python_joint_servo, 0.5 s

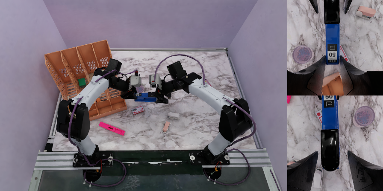R joints 30 97 75 -37 -39 -46, 301 -31 135, 4 74 -67, 100 -5 0, 62. L joints -20 97 76 -48 53 64, 304 79 144, -5 -83 -56, -100 5 2, 28. Camera -146 58 961, 48 -2 -88, -2 -100 2
right.servo_j([0.529, 1.693, 1.311, -0.644, -0.676, -0.803])
right.gripper.move(0.062)
left.servo_j([-0.345, 1.687, 1.320, -0.832, 0.919, 1.109])
left.gripper.move(0.028)

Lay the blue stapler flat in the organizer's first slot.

right.servo_j([0.460, 1.642, 1.352, -0.799, -0.699, -0.882])
right.gripper.move(0.064)
left.servo_j([-0.345, 1.683, 1.322, -0.831, 0.936, 1.106])
left.gripper.move(0.000)
